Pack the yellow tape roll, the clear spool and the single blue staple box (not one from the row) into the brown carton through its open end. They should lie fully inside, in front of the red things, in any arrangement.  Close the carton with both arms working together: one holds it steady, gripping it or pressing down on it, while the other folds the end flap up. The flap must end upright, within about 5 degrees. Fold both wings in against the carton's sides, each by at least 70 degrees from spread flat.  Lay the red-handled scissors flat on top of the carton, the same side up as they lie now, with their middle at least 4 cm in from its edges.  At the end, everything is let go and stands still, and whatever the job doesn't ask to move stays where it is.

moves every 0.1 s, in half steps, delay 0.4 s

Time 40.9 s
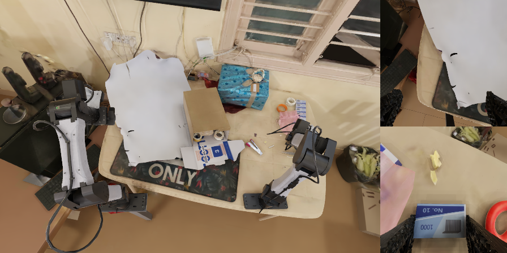C559 R660741366564573525538499407054 L416670361500590544600500502094

R496506499498498502495
R496506499498498502505
R496506499
R496506499
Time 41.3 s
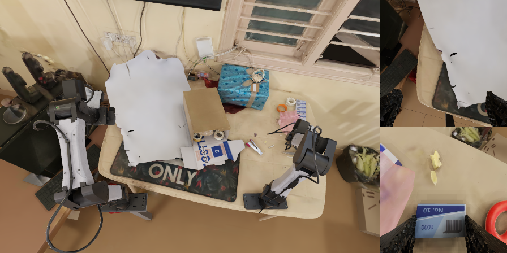C559 R660741366564573525538499407053 L416670361500590544600500502094

R496506499
R497506497
R497506497
R497506497
R497506497
R497506497
R497504497
R497504497
R497506497
R494492489502500498500
R490478481505500497500
R484444488514498493500
R478412497521494486500
R455394517525484479500
R427396533524472475500
R384430536515460477500
R364450533513454478500
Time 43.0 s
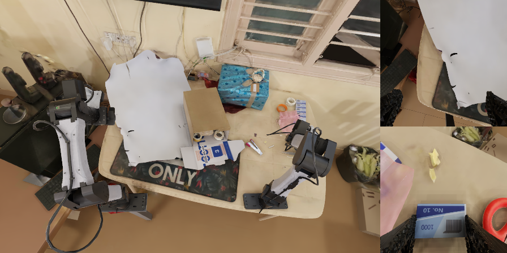C559 R659739365564572527538500408053 L416670361500590544600500502094

R354460523513452478500
R353458515517452477500
R356454503523452478500
R356452493527452481500
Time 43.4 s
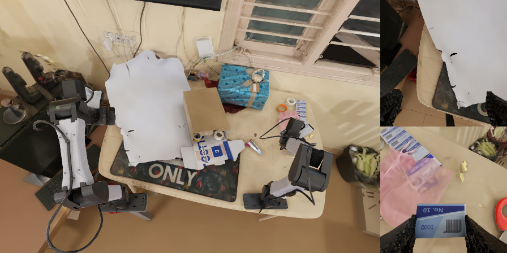C559 R644729371562565545556504417053 L416670361500590544600500502094

R357452479530450484500
R359452469534448487500
R364450456541448493500
R368446448548446498500
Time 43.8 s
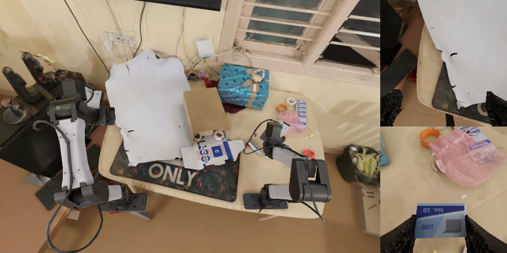C559 R615728374546561565580502441053 L416670361500590544600500502094

R366440450550446505500
R363436453551446511500
R357436470544452512500
R352440482540456515500
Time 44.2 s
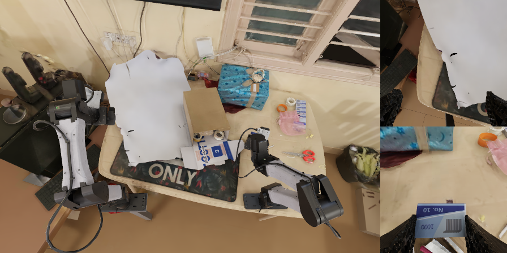C559 R588726367521551583597502474053 L416670361500590544600500502094

R362448492534466514500
R372452496530472515500
R381444511530482521500
R383444519530488523500
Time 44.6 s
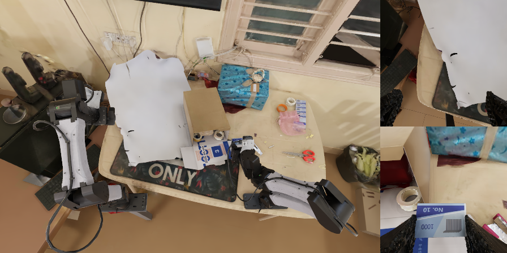C559 R562723359487538592599505512053 L416670361500590544600500502094

R420466546521504517500
R453480565516516512500
R479486569512520509500
R493496560509520504500
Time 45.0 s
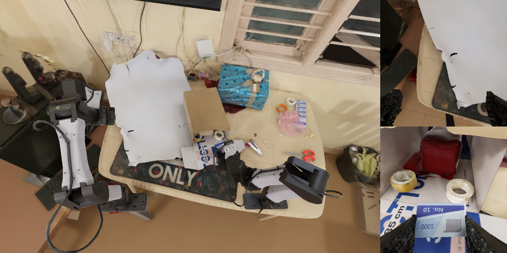C559 R542728356470537588594499533053 L416670361500590544600500502094

R504502540505516503500
R505502526503514505500
R506488518507512508500
R510486512505510507500
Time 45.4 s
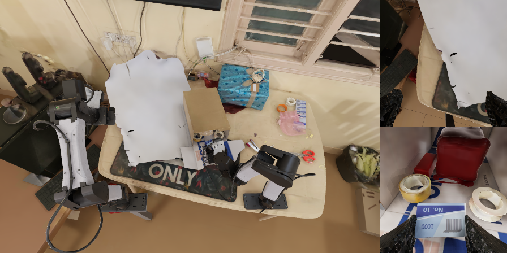C559 R532733362471537588595497532053 L416670361500590544600500502094

R512486511505510507500
R512486509505510505500
R512486509505510505500
R512486509505510505500
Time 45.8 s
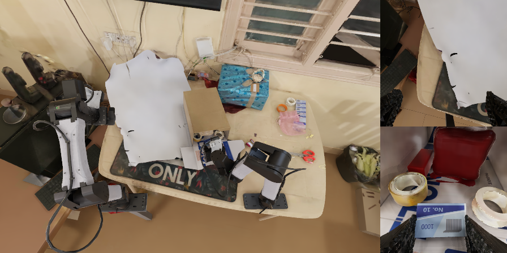C559 R531735365474538589595496530053 L416670361500590544600500502094

R512486509505510505500
R512486509505510505500
R510486508505508505500
R508488508503506507500
R503488505503504507500
R501488504503504507500
R500488502503502505500
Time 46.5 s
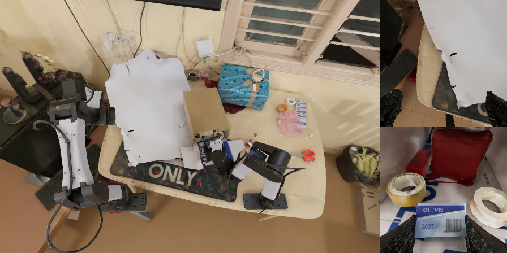C559 R532735365475537589596496528053 L416670361500590544600500502094

R500488502
R498490502
R498490502
R498490502
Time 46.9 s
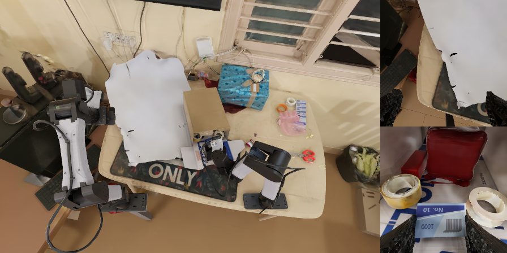C559 R533735366477537590596496527053 L416670361500590544600500502094

R498490502
R498490502
R498490502
R498490502
R494492509
R490494516503502505500
R487496524501504504500
R485500530501506504500
R488502528
R495510521
